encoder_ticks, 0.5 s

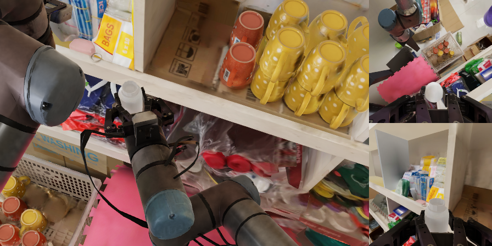R joints 118 -95 129 -199 -99 183, 460 64 121, 91 31 -28, 32 -95 0, 50. L joints 61 -99 74 -65 -90 22, 406 208 212, 0 0 -100, 77 64 0, 37. Camera 8 -2 854, 48 -6 -88, 3 -100 8
3389,968,3519,-214,925,4132,50,2747,926,2890,1311,1026,2301,37

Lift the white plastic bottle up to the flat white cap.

3422,982,3504,-213,957,4121,11,2747,926,2890,1311,1026,2301,0
